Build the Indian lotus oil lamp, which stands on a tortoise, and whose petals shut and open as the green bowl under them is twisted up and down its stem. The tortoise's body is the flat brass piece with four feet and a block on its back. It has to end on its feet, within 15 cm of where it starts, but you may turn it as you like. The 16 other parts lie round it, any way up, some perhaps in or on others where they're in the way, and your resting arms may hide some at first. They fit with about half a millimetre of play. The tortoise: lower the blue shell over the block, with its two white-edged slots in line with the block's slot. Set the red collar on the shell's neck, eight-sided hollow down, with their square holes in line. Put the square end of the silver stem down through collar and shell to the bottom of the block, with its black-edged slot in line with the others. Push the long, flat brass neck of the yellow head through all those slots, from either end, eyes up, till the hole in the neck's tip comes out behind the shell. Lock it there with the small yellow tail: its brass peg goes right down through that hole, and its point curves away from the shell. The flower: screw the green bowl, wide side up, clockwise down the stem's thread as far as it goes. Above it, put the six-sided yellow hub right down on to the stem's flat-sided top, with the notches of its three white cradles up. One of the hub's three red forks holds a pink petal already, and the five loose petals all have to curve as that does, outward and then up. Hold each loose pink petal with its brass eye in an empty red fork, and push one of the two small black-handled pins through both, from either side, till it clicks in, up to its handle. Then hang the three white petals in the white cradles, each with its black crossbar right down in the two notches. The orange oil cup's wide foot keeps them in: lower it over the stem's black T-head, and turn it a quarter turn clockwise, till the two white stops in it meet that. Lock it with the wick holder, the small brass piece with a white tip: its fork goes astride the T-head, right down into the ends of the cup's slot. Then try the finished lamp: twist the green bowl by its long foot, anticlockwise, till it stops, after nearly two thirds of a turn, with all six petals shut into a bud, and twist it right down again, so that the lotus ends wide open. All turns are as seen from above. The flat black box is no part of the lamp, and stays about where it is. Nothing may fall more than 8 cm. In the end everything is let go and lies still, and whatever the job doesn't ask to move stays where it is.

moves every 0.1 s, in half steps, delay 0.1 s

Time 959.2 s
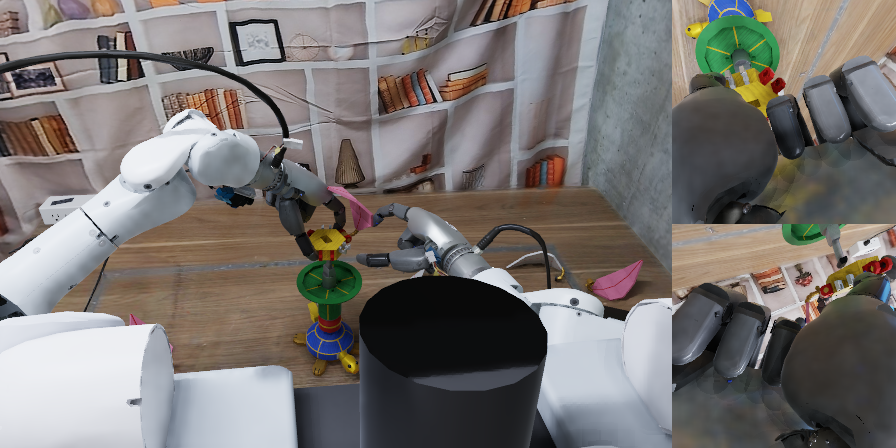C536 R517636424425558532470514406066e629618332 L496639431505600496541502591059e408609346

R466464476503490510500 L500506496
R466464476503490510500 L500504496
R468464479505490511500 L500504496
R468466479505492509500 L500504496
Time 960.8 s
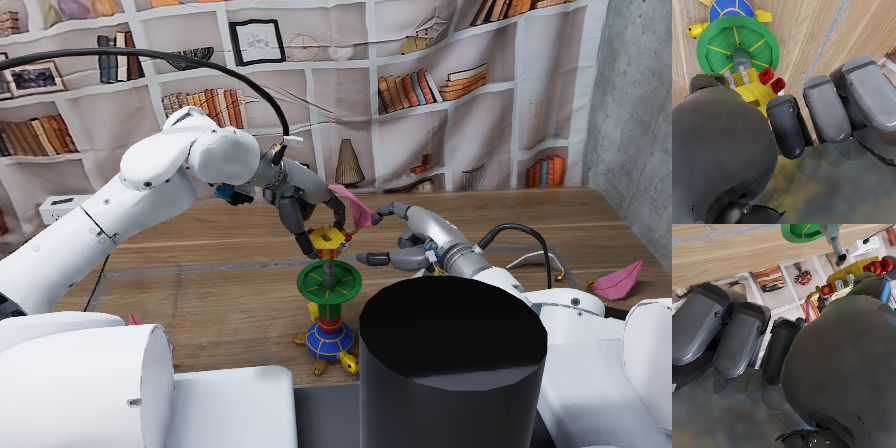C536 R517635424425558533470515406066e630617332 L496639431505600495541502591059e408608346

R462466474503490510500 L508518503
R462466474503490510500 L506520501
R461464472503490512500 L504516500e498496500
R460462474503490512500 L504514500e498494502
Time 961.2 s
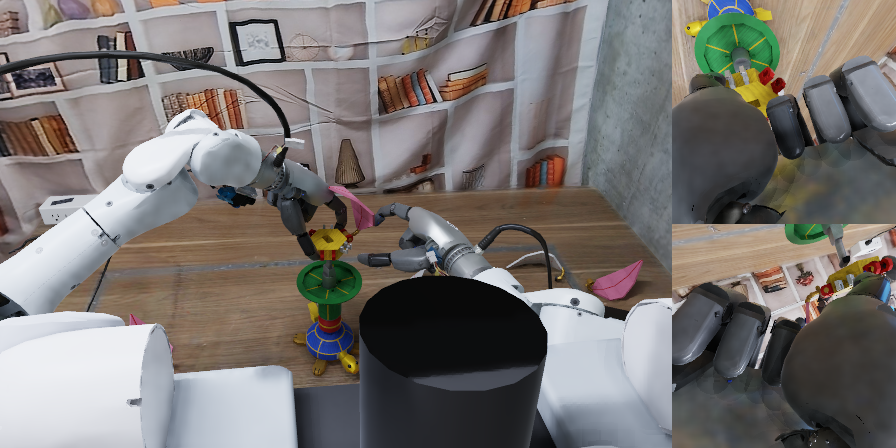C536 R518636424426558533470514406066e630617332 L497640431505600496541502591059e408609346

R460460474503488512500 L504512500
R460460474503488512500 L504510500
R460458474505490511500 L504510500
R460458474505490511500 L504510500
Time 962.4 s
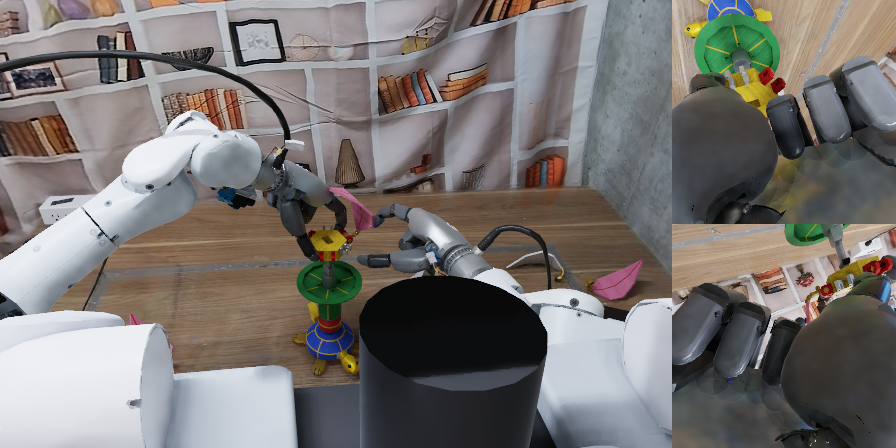C536 R517637424425558532470514406066e629617332 L496640431505600496541502591059e407608346

R460458474503490510500 L504510500
R462458474505490511500 L506510501
R462458474505488511500 L506510501
R462458474505488513500 L506510501
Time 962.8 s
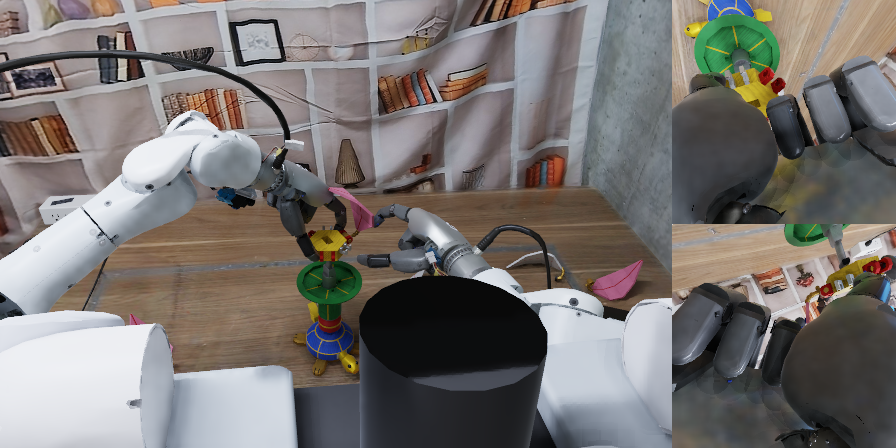C536 R517637424426558532470514406066e629618332 L496640431505600496541502591059e407608346

R460458474505490513500 L504510500
R460458474505490513500 L504510500
R460458474503490510500 L504510500
R460458474503490510500 L504510500
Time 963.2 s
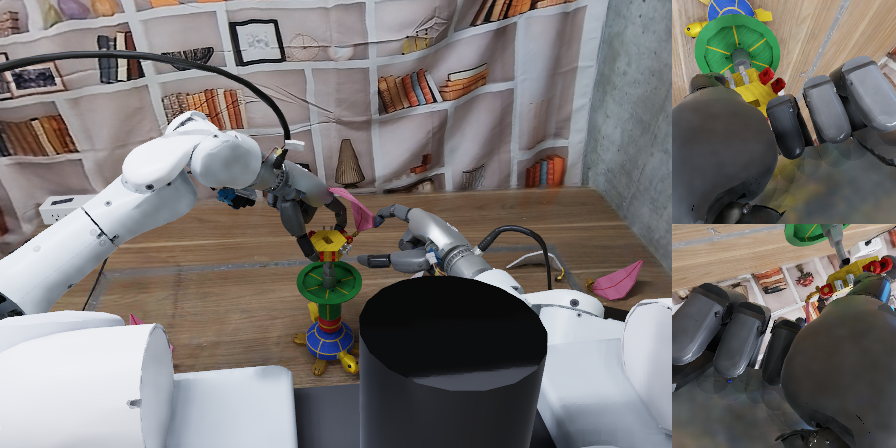C536 R517637424425558532470514406066e630617332 L496640431505600496541502591059e407608346

R460458474505488513500 L504510500
R460458474505488513500 L504510500
R462458474505490513500 L504510500
R460458474505490511500 L504510500
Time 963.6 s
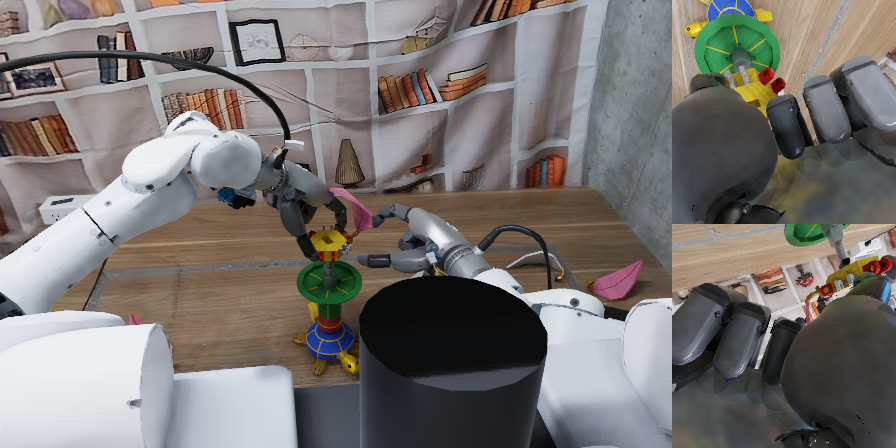C536 R517637424425558532470514406066e630617332 L496640431505600496541502591059e407608346

R460458474503490510500 L504510500
R460458474503488512500 L504510500
R460458474505488513500 L504510500
R462458474505490511500 L504510500
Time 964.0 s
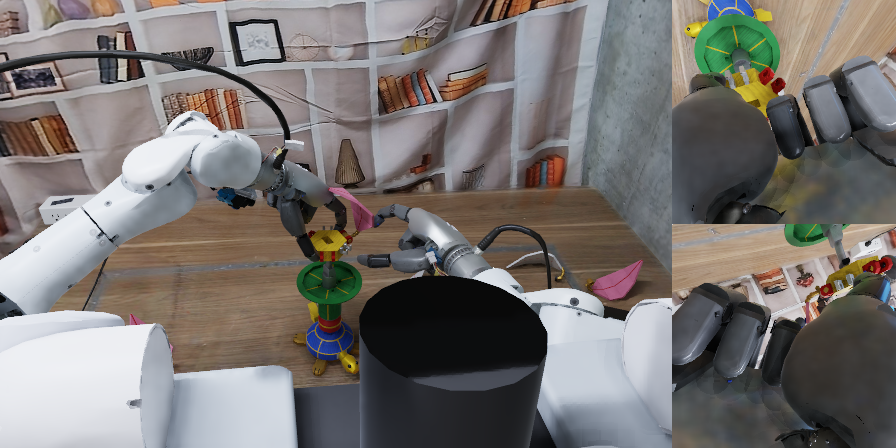C536 R517637424425558532470514406066e629617332 L496640431505600496541502591059e407608346

R460458474505490511500 L504510500
R460458474505490513500 L504510500
R460458474503490512500 L504510500
R460458474503488512500 L504510500
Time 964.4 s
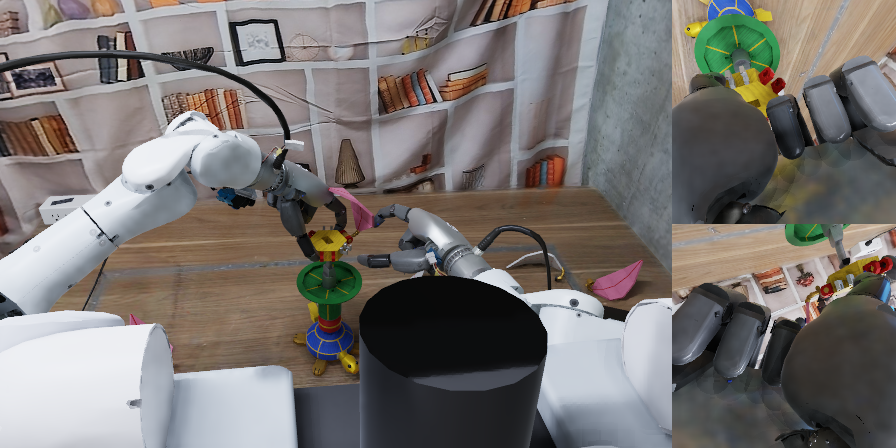C536 R517637424426558533470514406066e629617332 L496640431505600496541502591059e407608346

R462458474505488511500 L504510500
R462458474505490511500 L506510501
R460458474505490513500 L504510500
R460458474505490513500 L504510500
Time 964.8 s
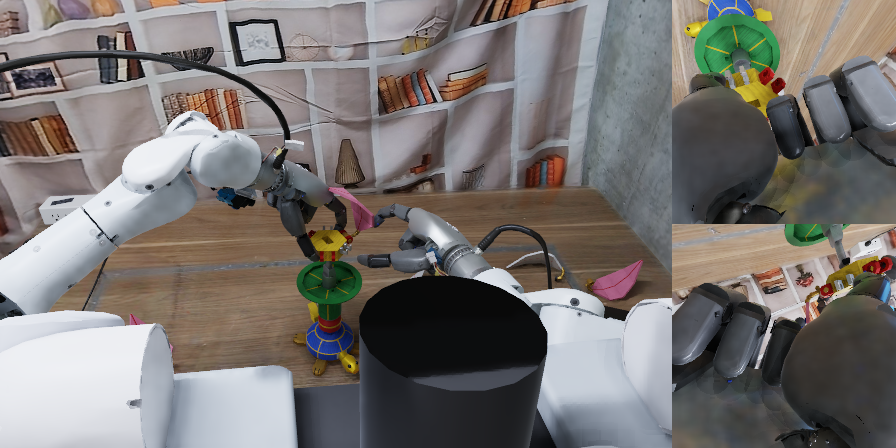C536 R517636424425558532470514406066e630617332 L496640431505600496541502591059e407608346

R460458474505490511500 L504510500
R460458474503488510500 L504510500
R460458474503488512500 L508504501500498502490
R462458474505490513500 L514498501
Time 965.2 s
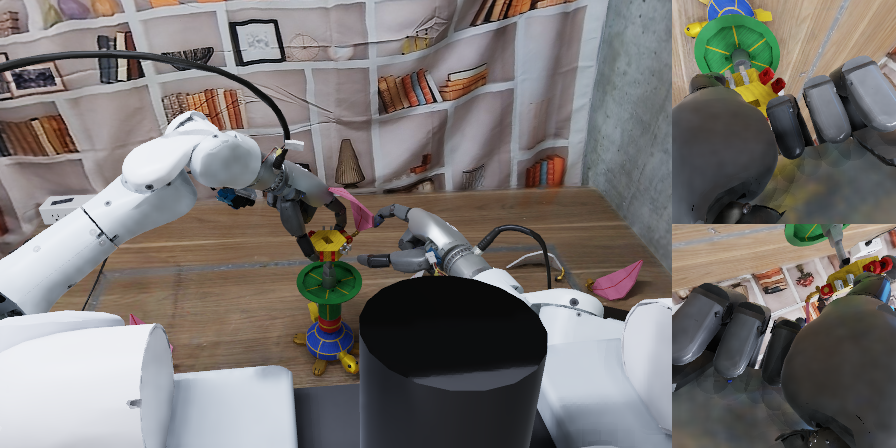C536 R517637424425558532470514406066e629617332 L496640431505600495541502591059e407608346

R462458474505490513500 L512504503
R461460472503488512500 L506514503
R459460472503488510500 L504518502
R459460472503488510500 L504518502
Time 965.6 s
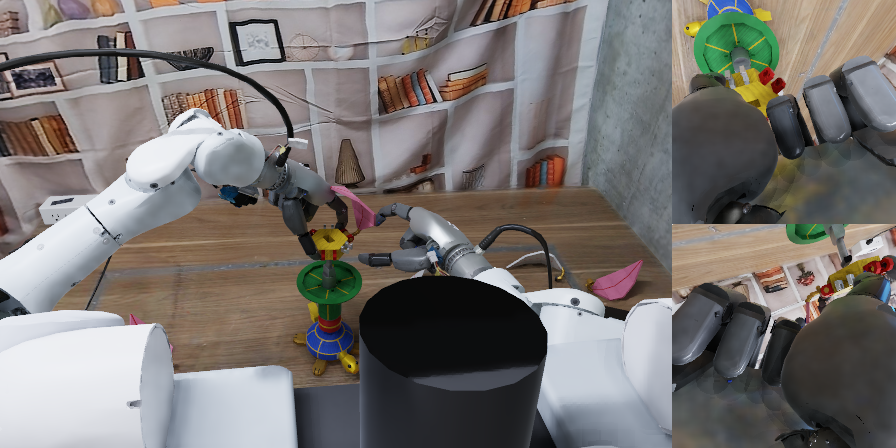C536 R518636424426558533469514406066e630617332 L497640431504600496541502591059e408608347

R459460472505488513500 L504514502
R457458472505488513500 L502514502
R457458472505488513500 L502514502
R459458472503488512500 L504512502
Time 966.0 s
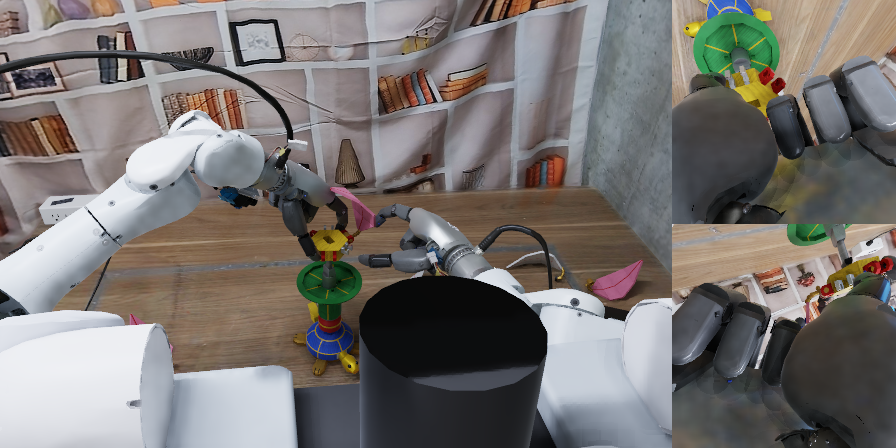C536 R518637424426558533470514406066e630617332 L497640431504600496541502591059e408608346

R459456472503488512500 L504512502
R458456474505488513500 L504512502
R459456472505488513500 L504510502
R459456472505488513500 L504510502
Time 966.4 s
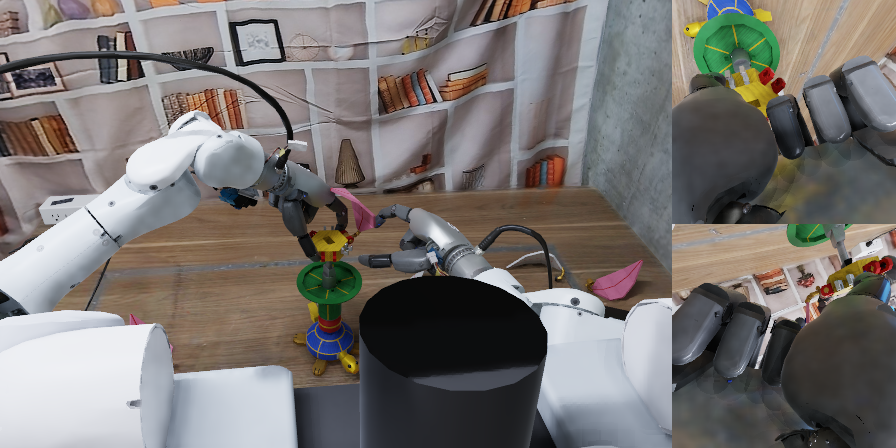C536 R518637424426559532470514406066e630617332 L497640431504600496541502591059e408608346

R459456472505488513500 L504514502
R459456472505488513500 L504516502
R456456474505490513500 L504518504
R456454474505490513500 L502520504
R457454472505488513500 L502524502
R457452472505488513500 L502528502
R457452472505488513500 L500500500500500500490
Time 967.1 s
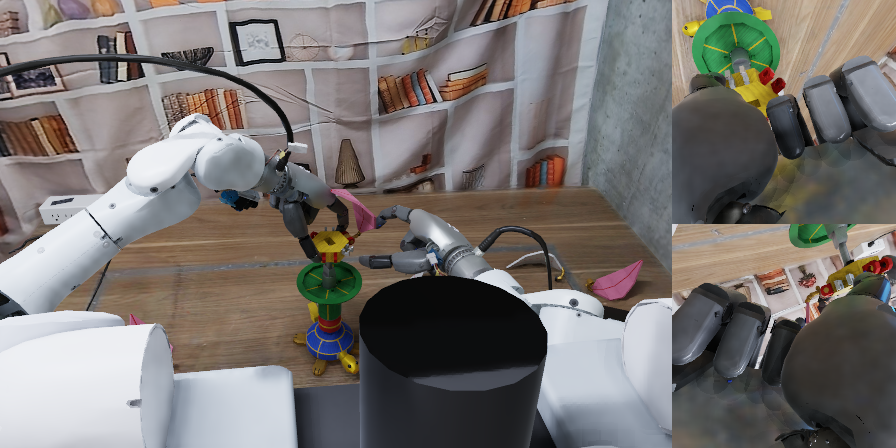C536 R518638425426559533469514406066e629618332 L497641431505600496541501591059e408608346

R455450471505488513500 L500500500
R455450471507488513500 L500502500
R458454474505488513500 L500504500
R459454472505488513500 L500504498
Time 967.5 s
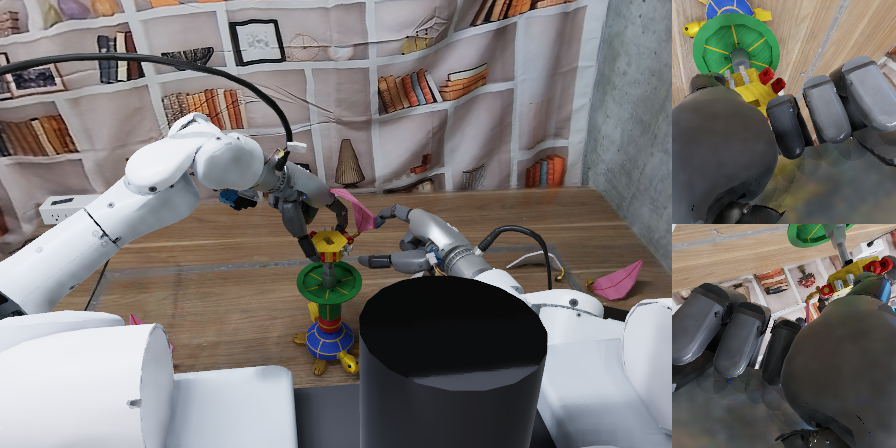C536 R518637424426559533469514406066e629618332 L497641431505600496541502591059e408608346

R458454474505488513500 L500504498
R460456474505488513500 L500506498
R460458474505490513500 L500506496
R462458474505490511500 L500506496
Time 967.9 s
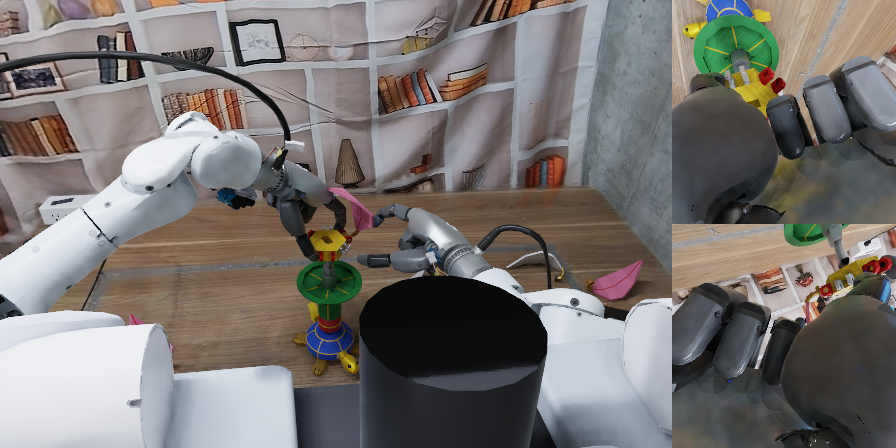C536 R517636424425558532470514406066e630617332 L496640431505600497541501591059e407608346

R462460474503490510500 L500506496
R464460476503490510500 L500506496
R466460476505490511500 L500506496
R466460478505490511500 L500504496
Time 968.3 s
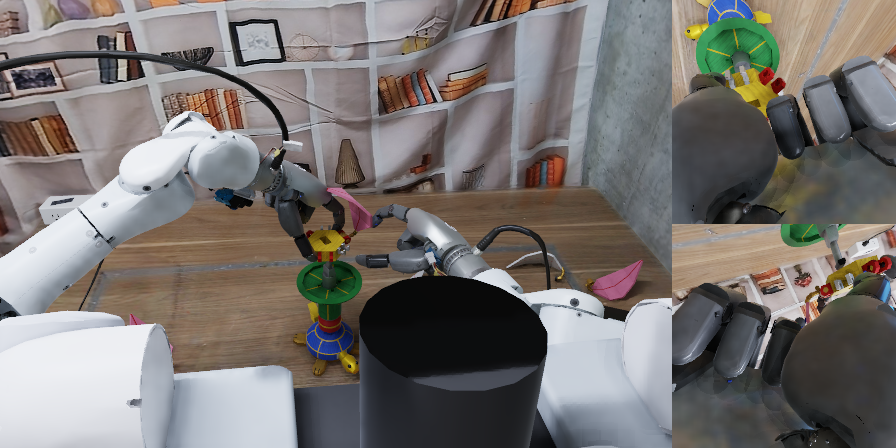C536 R517636424425558532470513405066e629618332 L495640430505600496541501591059e407607345

R466462478505490511500 L500504496
R468464479503492510500 L500506496
R470464479503492508500 L502508496
R470464481503492508500 L504508498
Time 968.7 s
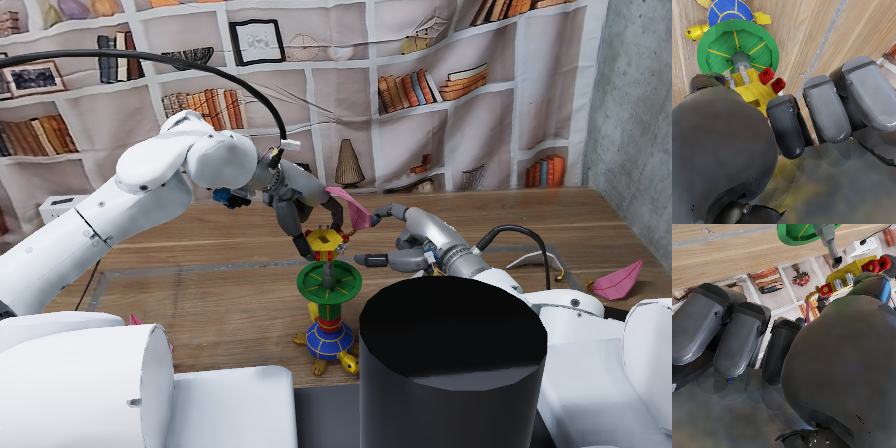C536 R516636423424557531471513405066e629618332 L495639430505600497541501591059e406607345

R470464481505492509500 L504508498
R470464481505492509500 L504508498
R470464481503492508500 L504508498
R470464481503492510500 L508508501
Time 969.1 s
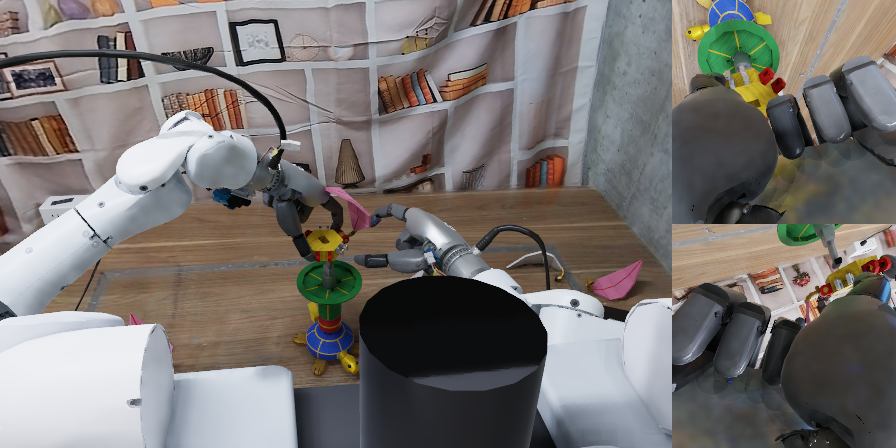C536 R516636423424557532471514405066e629618332 L495639430505600497541501591059e406607345

R470464481505492511500 L512508503
R470466481505492509500 L516504504
R468466479503490510500 L518502502498500502490
R466466478503490510500 L516506504
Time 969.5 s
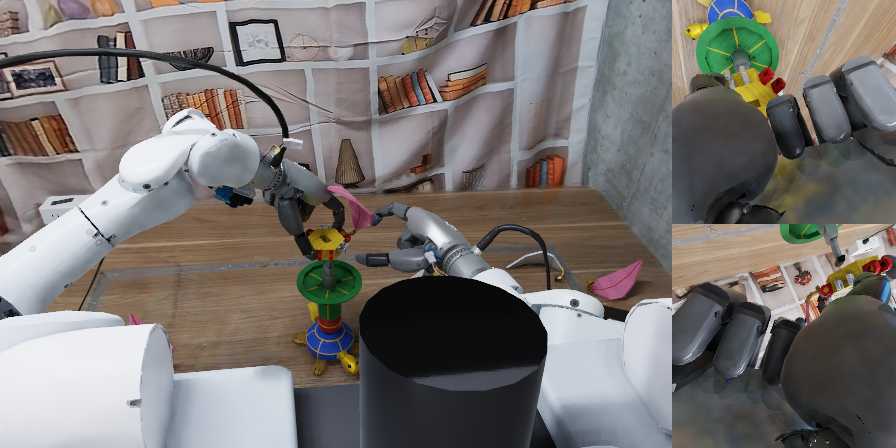C536 R517635424425557532470514406066e629618332 L496639430504600496541502591059e407607345

R466464476503490510500 L514508505
R462464474503490510500 L510514503
R462464474503490510500 L506520501
R462464474503490510500 L506520501
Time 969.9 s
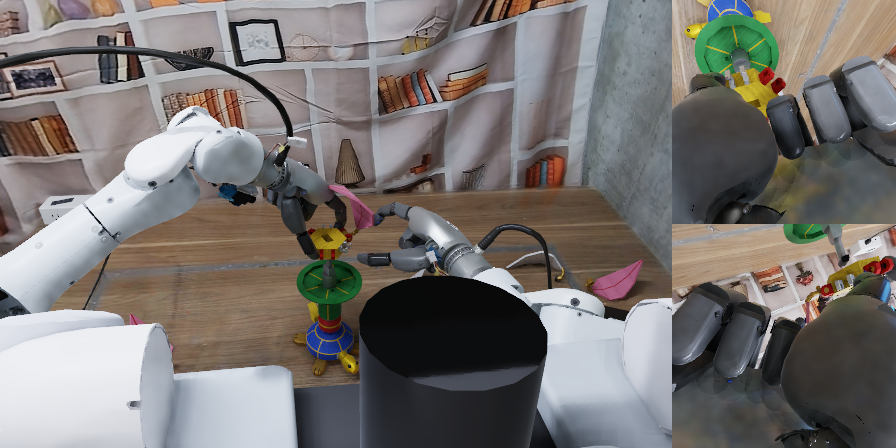C536 R518636424425558533470514406066e630617332 L496639431504600496541502591059e408607347

R460462474503488512500 L504516500
R460460474503488512500 L504514500
R460458474505488511500 L504514500
R460458474505490511500 L504512500
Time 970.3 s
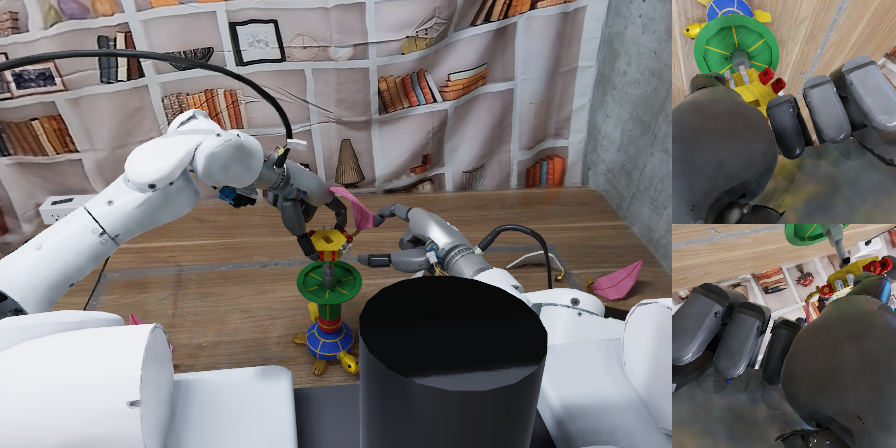C536 R518636424425558532470514406066e630617332 L496640431504600496541502591059e408608346

R460460474503490512500 L504512500
R460458474503490512500 L504512498
R460458474505488513500 L504512498
R460458474505488511500 L504512500
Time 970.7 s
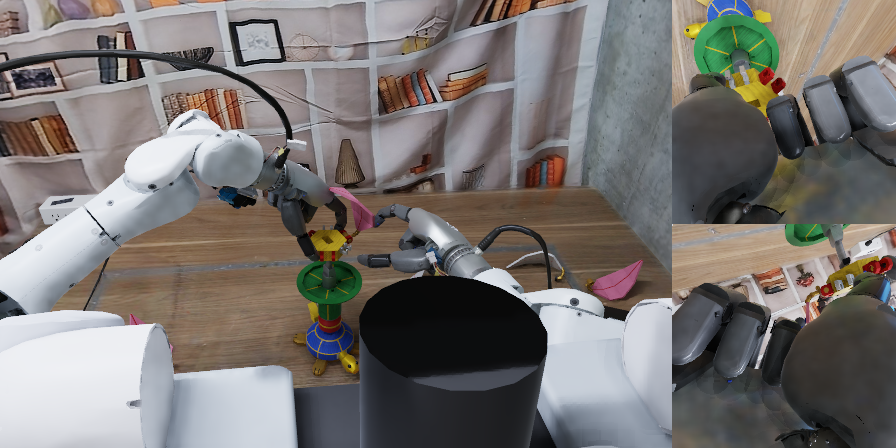C536 R518637424425558532470514406066e629617332 L496640431504600496541502591059e408608346

R460458474505490511500 L504512500
R460458474505490511500 L504512500
R460458474503490512500 L506512501
R460458474503488512500 L506512501
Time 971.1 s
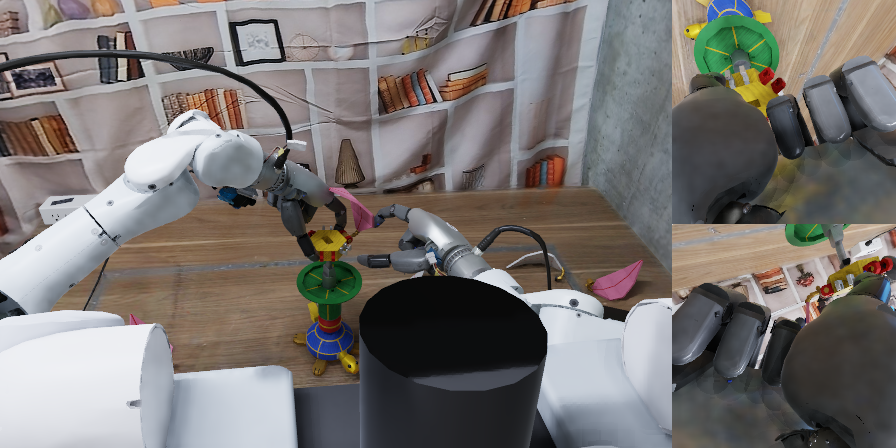C536 R517637424426558533470514406066e629618332 L496640431504600496541502591059e408608346

R460456474505488511500 L506510501
R460456474505490511500 L506510501
R460456474505490513500 L506510501
R460456474505490513500 L506510501
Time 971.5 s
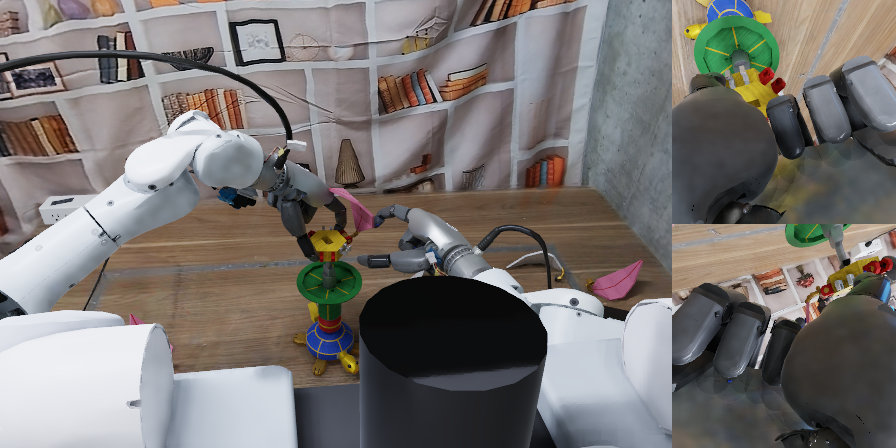C536 R517637424426558532470514406066e629617332 L496640431504600496541502591059e408608346

R460456474505488513500 L506510499
R460456474505488513500 L506510499
R460456474505490513500 L504510500
R460456474505490513500 L504510500
R460456474505488513500 L504510500
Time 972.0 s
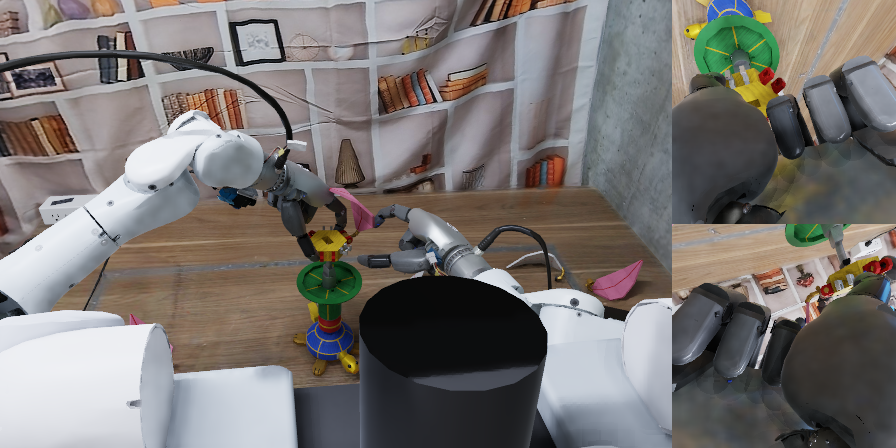C536 R518637424425558532470514406066e630617332 L496640431504600496541502591059e408608346

R460456474505488511500 L504510500
R460456474505490511500 L504510500
R460456474505490513500 L504510500
R460456474505490513500 L504510500
R460456474505488513500 L504510500
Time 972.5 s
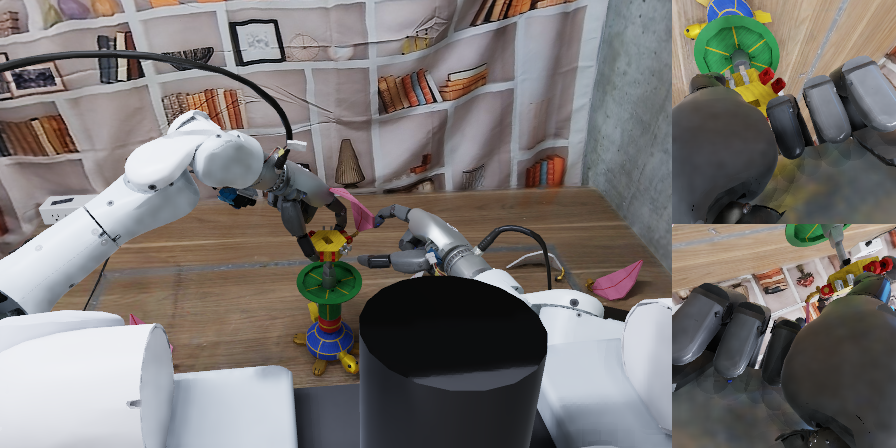C536 R518637424426558532470514406066e629618332 L496640431504600496541502591059e408608346

R460456474505488513500 L504510500
R460456474505490513500 L508504499
R460456474505490511500 L514500499498498500490
R460458474505490511500 L512502501
R460458474503488512500 L508508501
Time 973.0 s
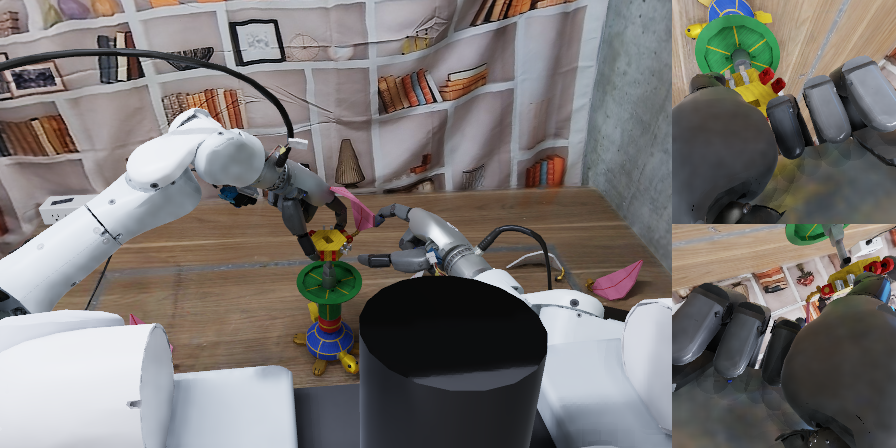C536 R518636424426558533469515406066e630617332 L497640431503600495540503592059e408608347

R459460472503488512500 L506514501
R459460472503488512500 L506520503
R459460472503488512500 L506518501
R459458472503488512500 L504516500
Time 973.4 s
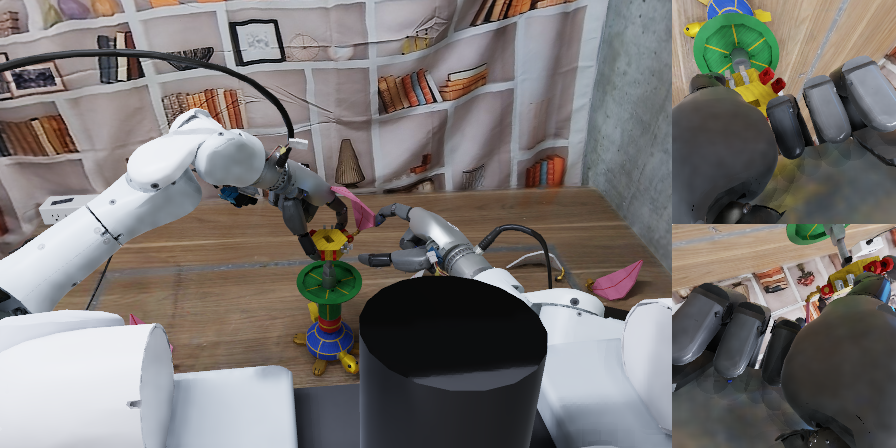C536 R518637425426558533469514406066e630617332 L497640431504600495540503591059e408608347

R459456472505488511500 L504514500
R459456472505488511500 L504514500
R459458472505488513500 L504514500
R457456472505488513500 L504514500
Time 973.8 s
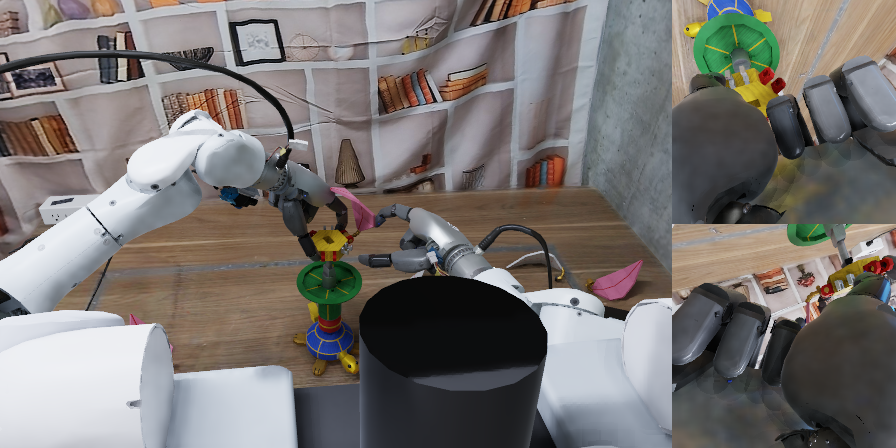C536 R518637424426559533470514406066e630617332 L497640431504600495540503591059e408608347

R457456472505488513500 L504512500
R459456472505488513500 L504512500
R459456472505488513500 L506516501
R457456472505488513500 L506518499498500498490
R457456472505488513500 L506520501
R457454472505488513500 L504522500
R457452472505488513500 L502524500
R457452472505488513500 L502528500
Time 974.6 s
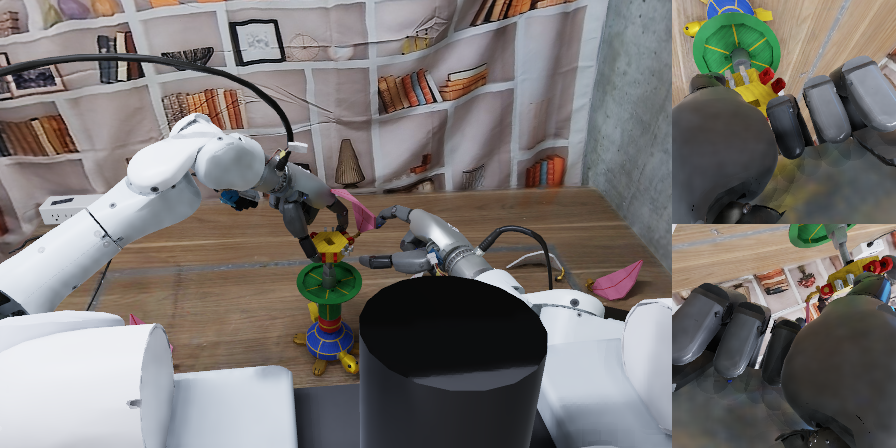C536 R518637425426559533469514406066e630617332 L497641431505600496541502591059e408608346

R455450471505488513500 L500500500500500500490
R455450471505488513500 L500500500
R457450472507488513500 L500502500
R459452472505488513500 L502506498
